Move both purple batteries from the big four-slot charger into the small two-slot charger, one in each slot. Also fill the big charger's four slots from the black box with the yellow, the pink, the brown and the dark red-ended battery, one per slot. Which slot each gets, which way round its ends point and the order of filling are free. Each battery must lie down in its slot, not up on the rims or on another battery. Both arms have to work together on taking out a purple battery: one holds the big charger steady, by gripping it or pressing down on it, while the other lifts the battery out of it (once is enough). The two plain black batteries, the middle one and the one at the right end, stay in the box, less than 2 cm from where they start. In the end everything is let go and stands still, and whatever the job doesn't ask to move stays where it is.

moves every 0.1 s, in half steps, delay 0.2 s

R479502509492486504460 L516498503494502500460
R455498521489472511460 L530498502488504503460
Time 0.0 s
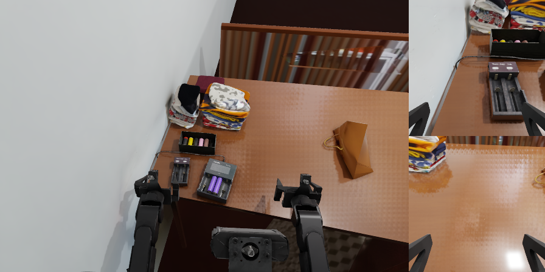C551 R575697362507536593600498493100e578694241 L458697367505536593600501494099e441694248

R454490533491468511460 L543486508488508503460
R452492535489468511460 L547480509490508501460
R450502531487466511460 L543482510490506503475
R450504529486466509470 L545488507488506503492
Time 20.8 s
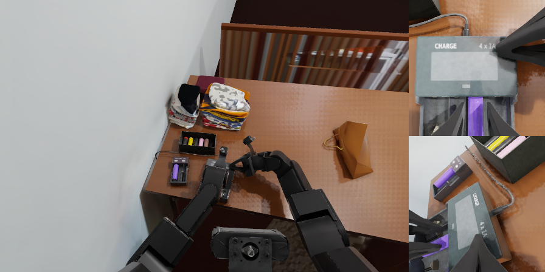C551 R521708384413546516542553574000e583671307 L512709371515588545596499471023e452686296

R511544477490502495500 L486520505
R511546477490502493500 L482524503496498504500
R511544477490500495500 L484520501494498504500
R511544477490500495500 L482520501494498504500
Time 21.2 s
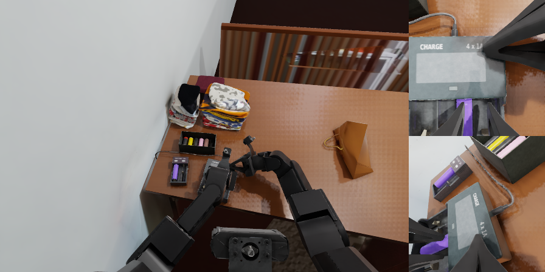C551 R521708384413546516542553574000e583671306 L515710371516588545595499470023e453685297

R511546477490500495500 L482520501
R511544477490500495500 L482520501
R511544477490500495500 L482520499
R511544477490500495500 L482520499
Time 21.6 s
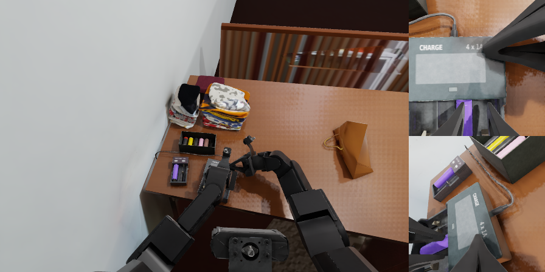C551 R521708384413546516542553574000e583671306 L515710371516588545595498470023e453685298

R511546477488500493500 L484518499
R511544477490500495500 L484518501
R511544477490500495500 L484518501
R511546477490502495500 L484518499
R511544477490502495500 L484520499
R511544477490500495500 L484518499
R511544477490500495500 L480504499
R511544477490502495500 L478490499
R511546477490502495500 L474492504
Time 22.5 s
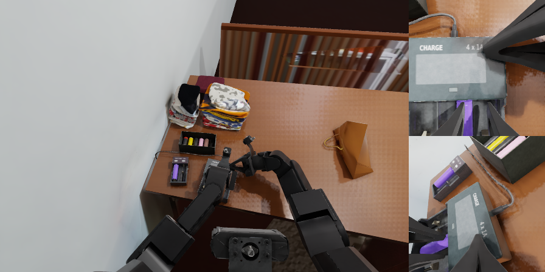C551 R521708385413546516542553574000e583671307 L515710372516588545595498470023e453685298

R511544477490500495500 L476496507
R511544477490500495500 L482502507
R511544477490502495500 L490504507
R511544477490502495500 L490508505e486496505
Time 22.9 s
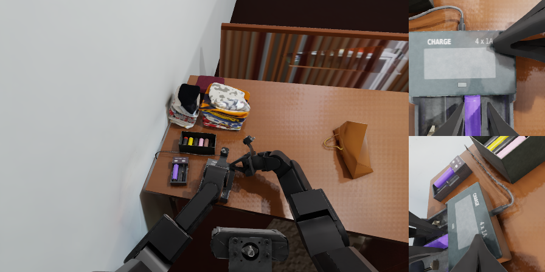C551 R521708385413546516542553574000e583671307 L512710371514590542595500470023e451685298

R511544477490500495500 L490510503e484496505
R511546477490500495500 L486512505
R511544477490500495500 L492514502
R511546477488502495500 L494510500
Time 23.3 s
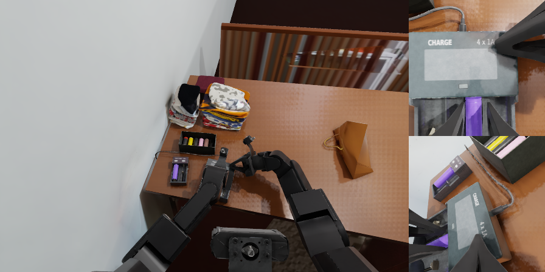C551 R521708384413546516542553574000e583671307 L512711372515589543595499470023e450684299

R511544477490502495500 L494508500
R511544477490500495500 L494506498
R511544477490500495500 L494504498
R511544477490502495500 L494504498
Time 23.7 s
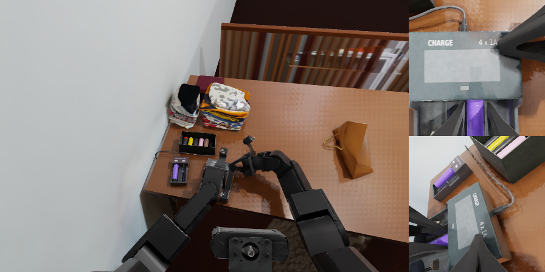C551 R521708384413546516542553574000e583671307 L512712372514589543595499470023e450684299

R511546477490502495500 L494504500
R511544477490500495500 L494504500
R511544477490500495500 L496504498
R511544477490502495500
R511544477490500495500
R511544477490500495500
R511544477490502495500 L498500500502500500477
R511544477490502495500 L498500500500500500477
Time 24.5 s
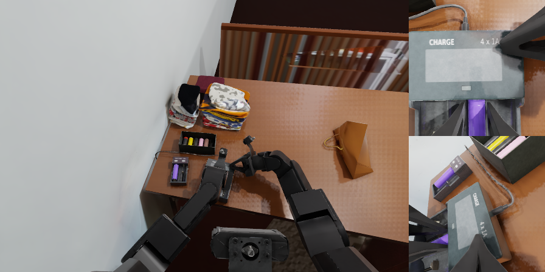C551 R521708384413546516542553574000e583671307 L511712372514589543595500470023e449684299

R511544477490500495500 L498500500500500500484
R511544477490500495500 L498500502500500500484
R511544477490500495500 L498500500500498500484
R511544477490500495500
R511544477490500495500
R511546477490500495500 L500484500
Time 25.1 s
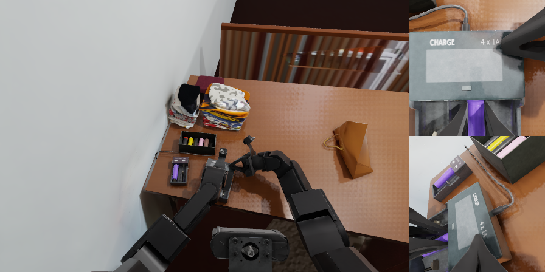C551 R521708385413546516542553574000e583671307 L511712372514589544596500470017e449684299

R511546477490502495500 L500468498
R511546477488502493500 L498448504510500497490
R511546477488502493500 L501428512520502493490
R511544477490502495500 L480436527526496494490
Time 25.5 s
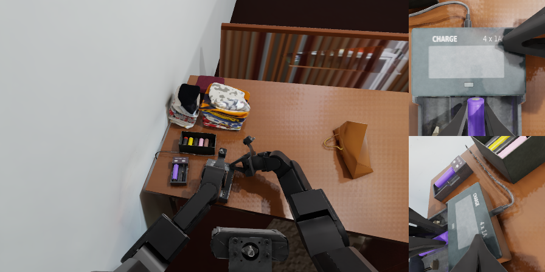C551 R521708384413546516541553574000e583671307 L510710371513589543596500471017e449684299

R511544477490502495500 L460450542530488498490
R511544477490502495500 L464472532520488501490
R511544477490502495500 L462480534518488501490
R511544477490502495500 L458478543524488501490e480496501
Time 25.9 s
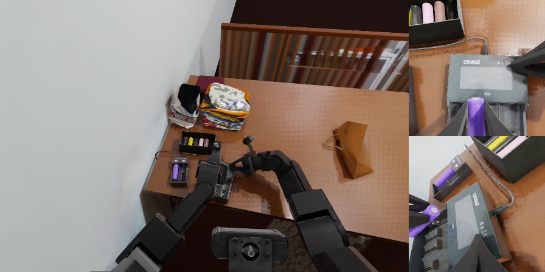C551 R521708384413547516542553574000e583671307 L505701377512581557597503476017e445684299

R511544477490502497500 L458486535518488501490
R511544477490502495500 L458492531518488503490
R511546477490502495500 L460494536526486500490
R511544477490502495500 L452500537528482502490
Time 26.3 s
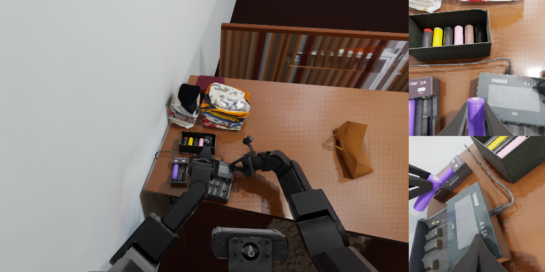C551 R521708384413547516542553574000e583672306 L497697384506571570598507484017e442683298

R511544477490502495500 L446512533524480505490
R511544477490500495500 L451520527520484503490
R511544477490500495500 L457518521516488501490
R511546477490502495500 L467518510510492501490
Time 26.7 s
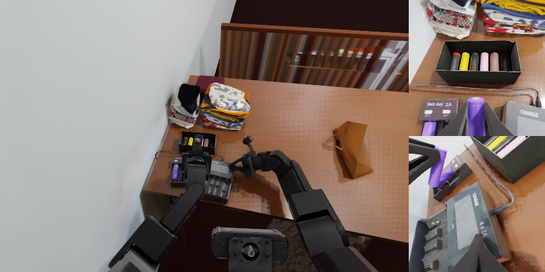C551 R521708384413547516542553574000e583672306 L490695391498556583599510496017e441684297

R511544477490502497500 L472520502506496500490
R511544477490500495500 L478520499
R513546477490500495500 L478520495500498500490
R511544477490502497500 L484516497
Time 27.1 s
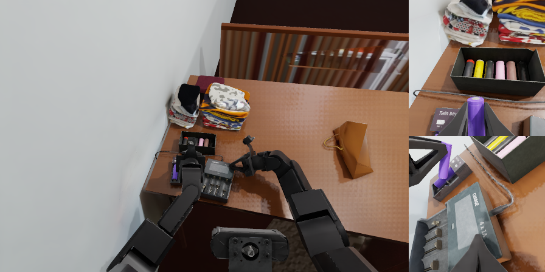C551 R521708384413547516542553574000e583672306 L482698395493546588599511503017e440685294

R511546477488502495500 L486512497502498500490
R511544477490502495500 L486512497
R511544477490502495500 L486514497
R511544477490500495500 L486514497500500500490
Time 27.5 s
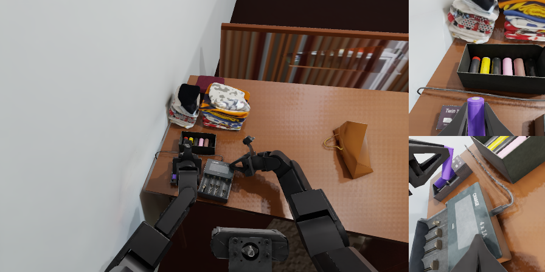C551 R521708384413546516542553574000e583672306 L479700394492545589599511504017e438686292

R511544477490500495500 L490508499
R513544477490502495500 L496508496
R513544477490502495500
R511544477490500495500
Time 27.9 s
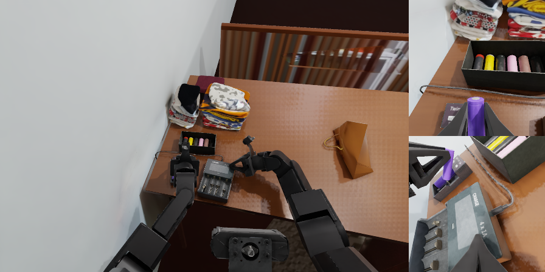C551 R521708384413546516542553574000e583672306 L477701394492544589599511503017e437686291

R511544477490500495500
R513544477490502495500
R513544477490502495500
R511544477490500495500
R511544477490500495500
R513544477490502495500
